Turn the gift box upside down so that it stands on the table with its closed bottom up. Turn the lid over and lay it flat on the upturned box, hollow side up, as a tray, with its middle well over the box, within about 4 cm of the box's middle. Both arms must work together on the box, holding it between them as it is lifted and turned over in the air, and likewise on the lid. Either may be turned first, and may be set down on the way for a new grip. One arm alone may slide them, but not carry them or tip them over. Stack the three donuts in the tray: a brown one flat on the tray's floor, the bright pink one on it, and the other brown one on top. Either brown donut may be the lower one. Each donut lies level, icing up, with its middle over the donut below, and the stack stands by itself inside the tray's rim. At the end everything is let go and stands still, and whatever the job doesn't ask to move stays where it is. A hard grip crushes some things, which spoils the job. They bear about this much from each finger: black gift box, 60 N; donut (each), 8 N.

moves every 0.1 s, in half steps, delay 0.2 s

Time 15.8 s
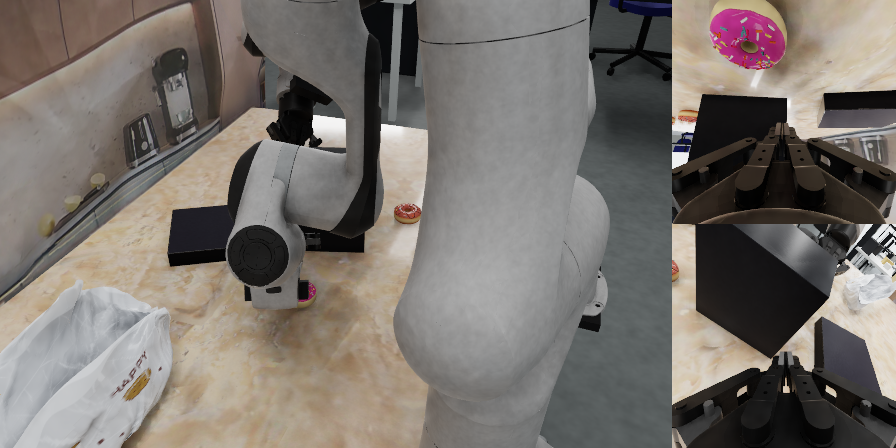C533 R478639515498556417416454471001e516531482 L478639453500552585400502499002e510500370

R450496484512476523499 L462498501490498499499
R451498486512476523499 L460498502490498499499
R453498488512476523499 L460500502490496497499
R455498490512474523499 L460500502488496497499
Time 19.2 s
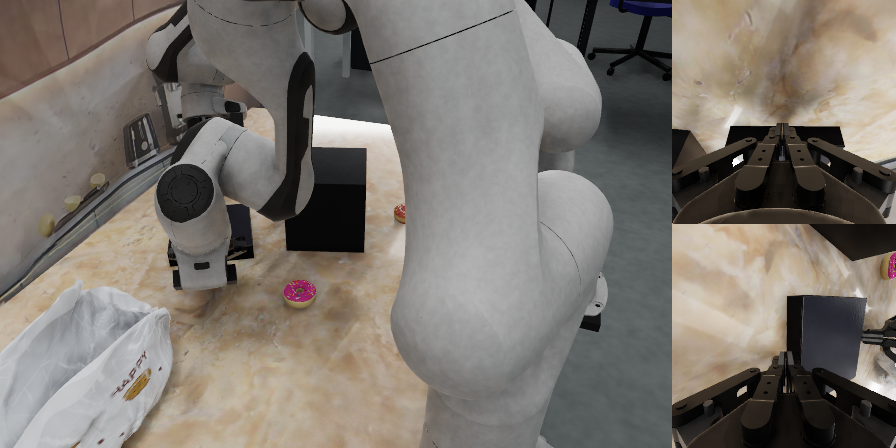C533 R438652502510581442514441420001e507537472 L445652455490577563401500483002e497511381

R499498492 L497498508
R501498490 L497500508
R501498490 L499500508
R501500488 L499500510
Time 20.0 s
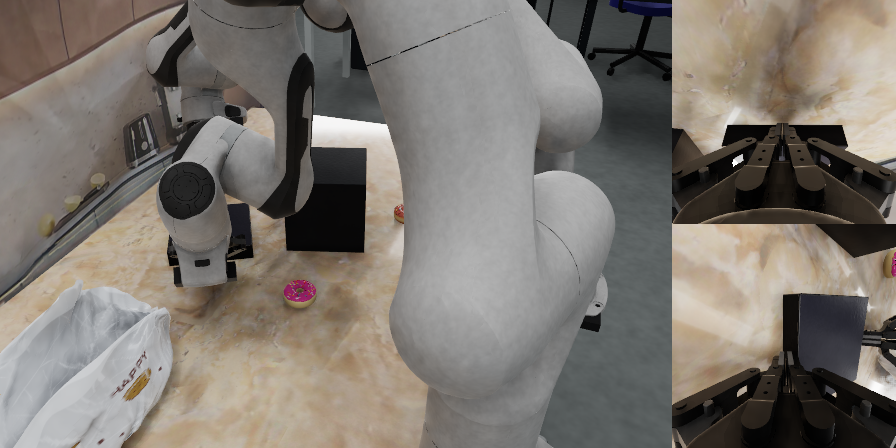C533 R438653501510581443514442420001e507536471 L445653457489577563401500483002e496512382

R502482482 L499480516
R502474482 L499470516
R504462482 L499458516
R506460481 L501454516
R504476482 L501470516
R504492482 L501486516
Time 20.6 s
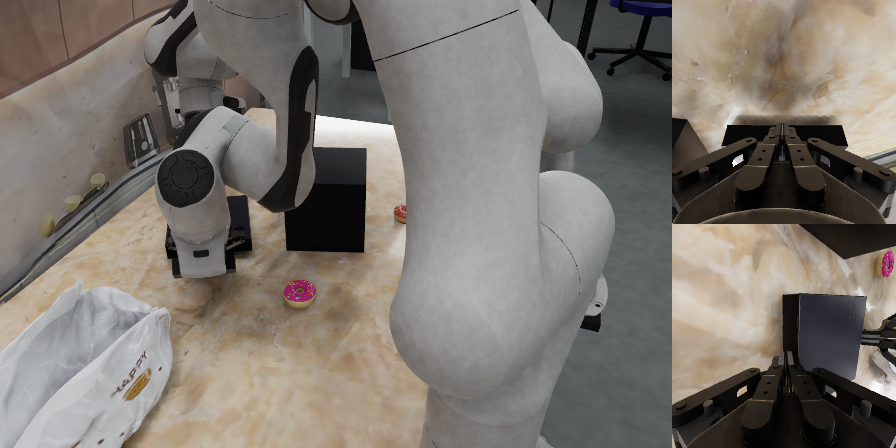C533 R437647501510581443514442420001e508533470 L445648457489577563401499483002e498510381

R504504482 L499496516
R502502482 L497494516
R501498484 L498490518
R503498484 L497492516
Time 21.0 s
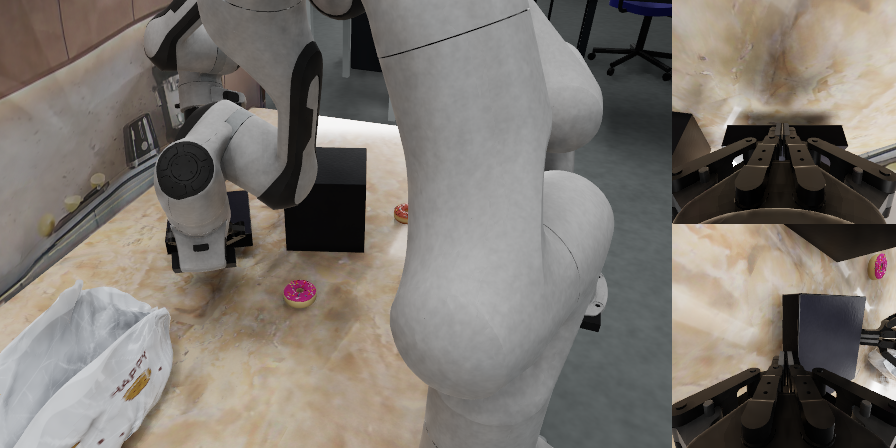C533 R438645501510581443513442420001e509532470 L445646457489577562401500483002e500508379

R503498484 L497492516
R503500484 L497492516
R502476482492500501499 L499468516504502502499
R504454482490500501499 L499446516504502504499
R508422477483500508499 L503414510509502509499
R512410473479500510499 L507404505513504515499
R519408462471500517499 L510402497518506522499
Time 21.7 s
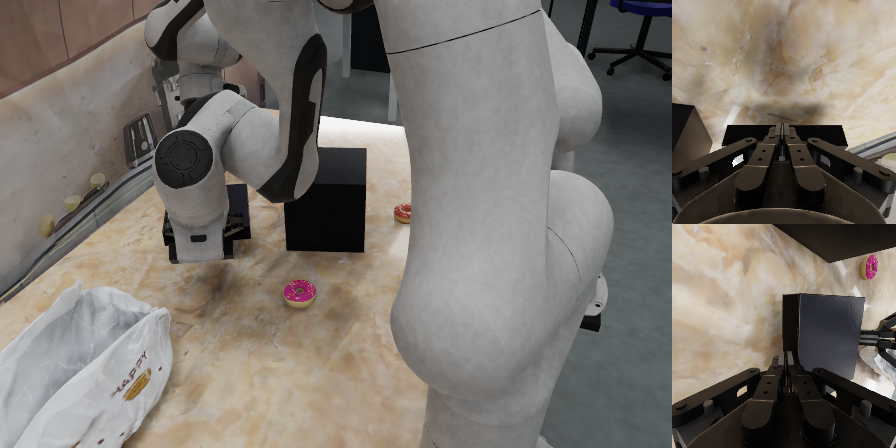C533 R438639501508580440515440422001e511529471 L445639457487576563401497484002e503505376

R520410460468500521499 L511404493521508528499
R522426458468502523499 L513416491521510530499
R522438458468500523499 L513428491523512530499
R518452458470496523499 L509444491521512530499
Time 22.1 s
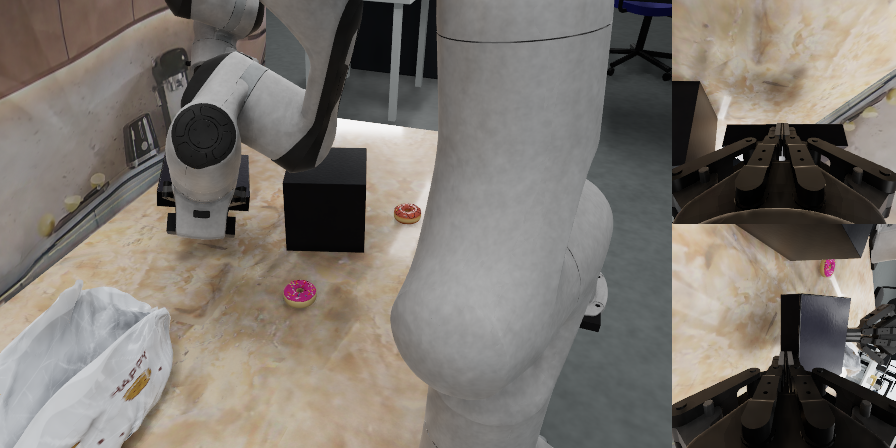C533 R441620497498568427523429433001e519520473 L446621454478566571403481487002e515497366

R516456458470494525499 L507452491521512530499
R513464463472494527499 L508458497521512530499
R513470465472494527499 L510462499521514530499
R511476469474490526499 L508470503519514530499
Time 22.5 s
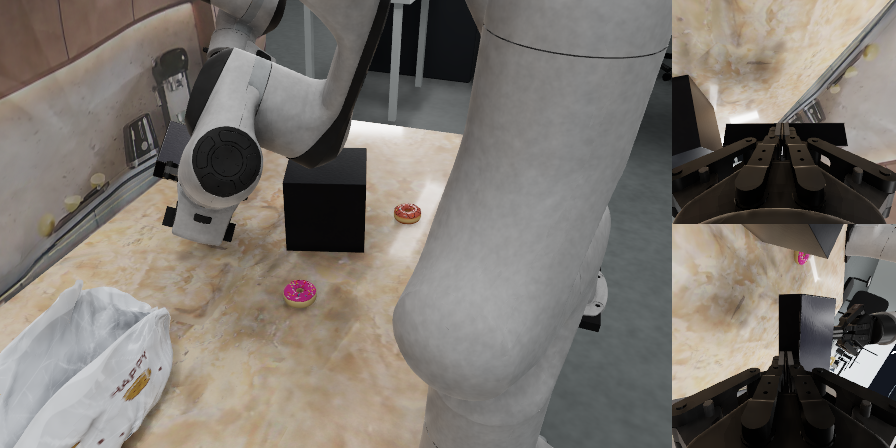C533 R444611493489553416536423447001e525516476 L448611449471553580407463491002e524493358

R507480471476488526499 L505472506519514530499
R502486476476488526499 L503478510517514531499
R500492478476486528499 L503482512517514531499
R498498482478484528499 L501490516515516531499
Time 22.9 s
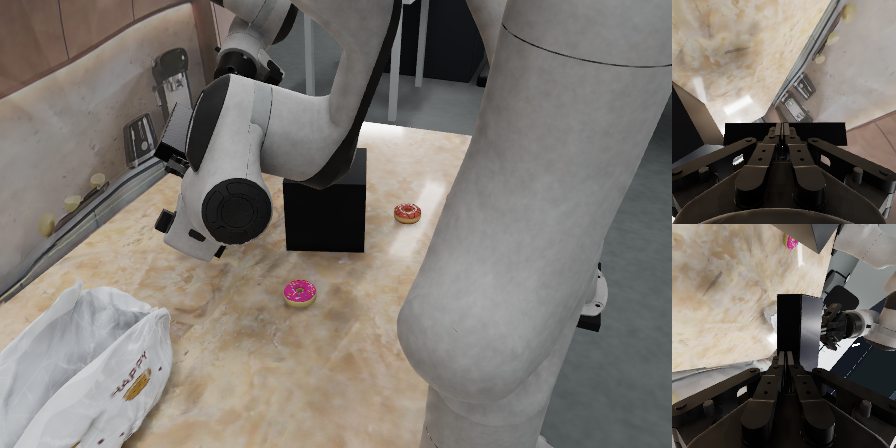C533 R446605490484535408554425462001e526517480 L449606447469536588418444494002e526492354

R497498484480484528499 L502492518513516531499
R496498482483484530499 L499494516511516531499
R497500484485484530499 L502494518511516531499
R499500484485482530499 L504496518511518531499
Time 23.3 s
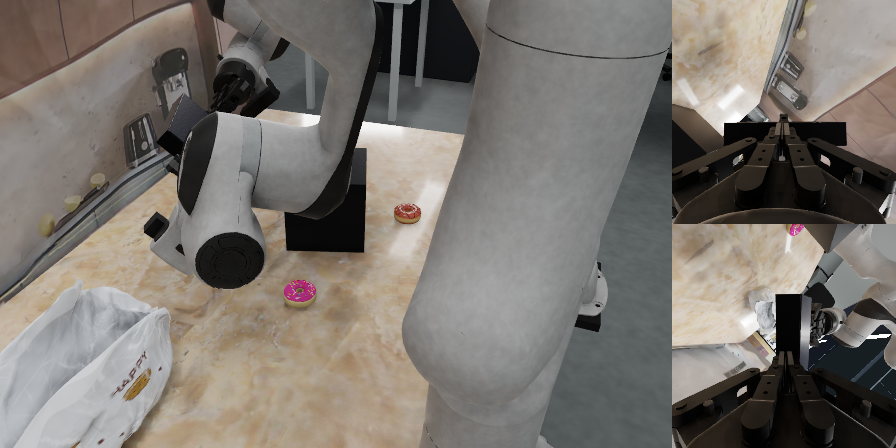C533 R446604489488517402575437480001e523525487 L448604446471519594435424495002e521493355

R497502484487482531499 L502498518509518531499
R499500484487482531499 L504496518505518532499
R503500486489484531499 L506496520505518534499
R507500487491484531499 L512496521503518534499
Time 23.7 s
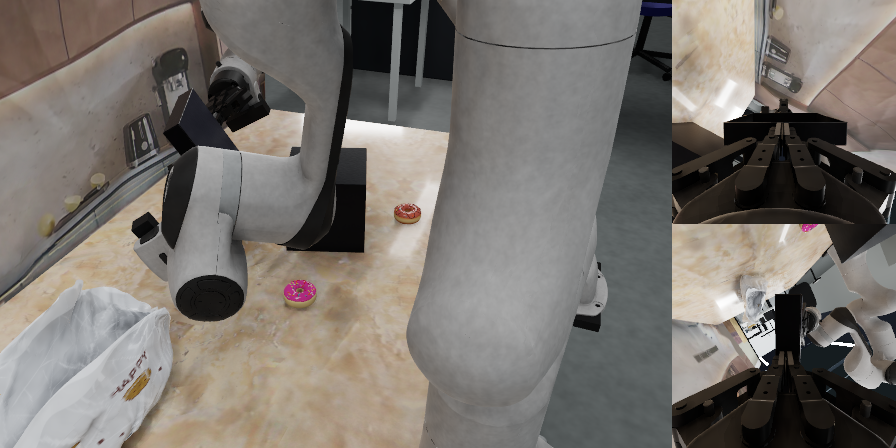C533 R446604489496506400589455494001e520533492 L448604446478507597455411496002e513495358

R509500489493486533499 L514498521503516532499
R511498489493488533499 L516496523501516532499
R513498491493490533499 L518496522501516532499
R519500492495494533499 L520498524499512534499
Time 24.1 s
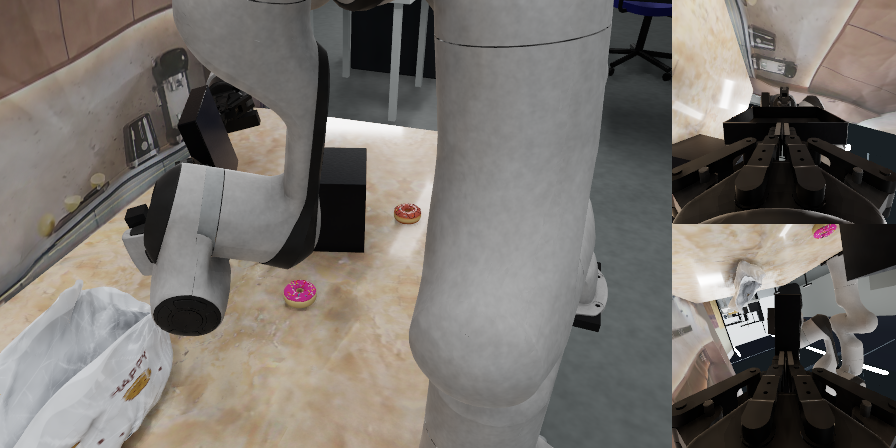C533 R447604490504501400598478504001e519539495 L449604447487501599479402498002e508497359

R521500492495496535499 L524498524499510534499
R528498493495500535499 L530496525497508534499
R530496493495500535499 L532494525497506534499
R532498495497500534499 L534496525497504534499
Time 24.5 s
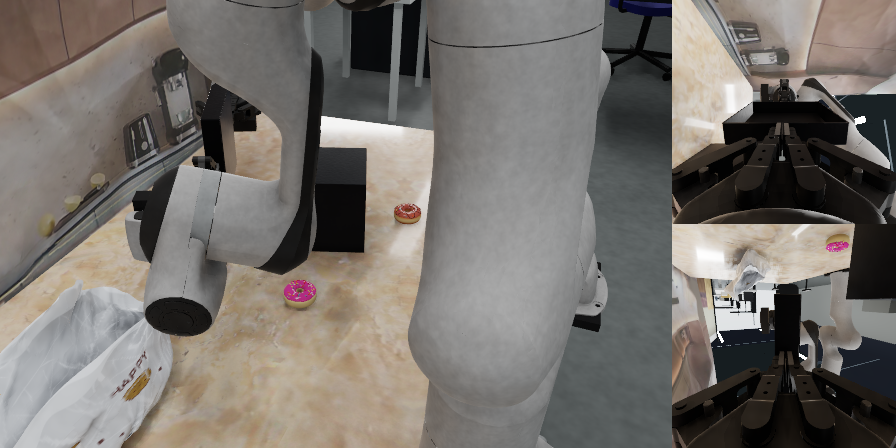C533 R451604491506500400600505506001e521539497 L453604449493500600505400500002e507498360

R532498495497500534499 L534496525499504534499
R534498495497502534499 L536498525499504534499
R536498497497502534499 L537496527499506534499
R538498497497502536499 L541496526499506534499
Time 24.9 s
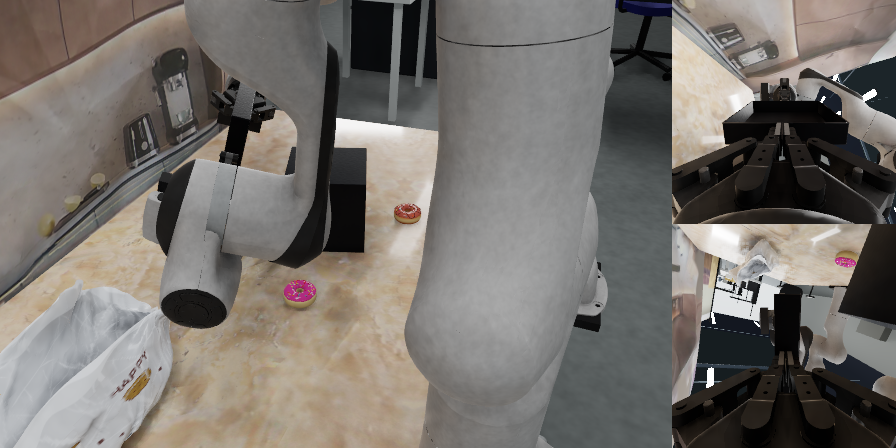C533 R458604494505500400595531504001e524536499 L458603452495500600532405501002e509497360

R538498499497502536499 L541496526499504536499
R540498498497502534499 L543498526499504534499
R542498498499502534499 L545496528499504534499
R542496498499502534499 L545496528499506534499
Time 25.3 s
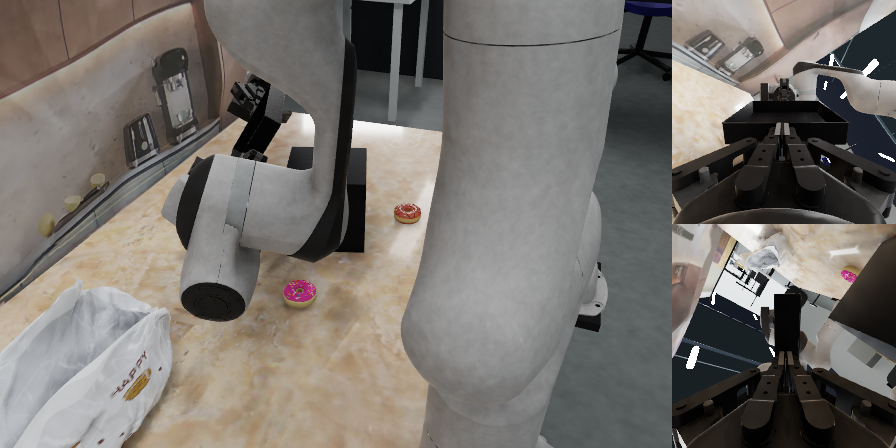C533 R466604497502499400583556501001e529532500 L466603455498500600557418501002e512496360

R544498498499502534499 L547498528499506534499
R544498498497500536499 L547498528499506536499
R544498500497502536499 L547498528499504536499
R544498500499502534499 L547498530501504534499
